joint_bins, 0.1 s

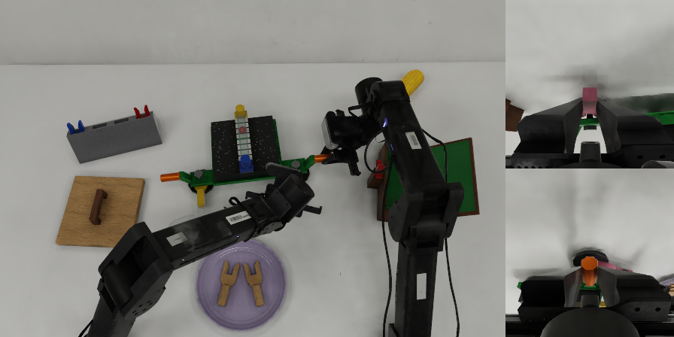R joints 6 134 127 -83 -32 -90, 442 -175 69, -7 54 -84, -100 -9 3, 18. L joints -53 121 86 -18 -21 -30, 365 -87 28, 62 -24 -75, 29 96 -6, 16. Camera -18 -20 885, 47 2 -88, 1 -100 -2

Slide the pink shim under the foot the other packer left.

128 128 128 128 128 128 0 129 131 133 126 129 129 0
